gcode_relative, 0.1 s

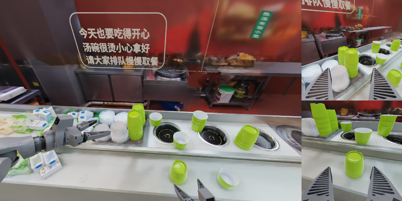R 350 -166 42, 85 15 -51, 18 -98 1, 117. L 528 279 266, 71 -59 -38, -64 -77 0, 119. Base. Camera 59 23 734, 84 -1 -54, -1 -100 0

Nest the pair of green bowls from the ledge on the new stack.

T1 G91 G1 X8.2 Y-1.5 Z-8.9 A0.0 B0.0 C0.0 S120.0
T2 G91 G1 X0.0 Y0.0 Z0.0 A0.0 B0.0 C0.0 S119.5
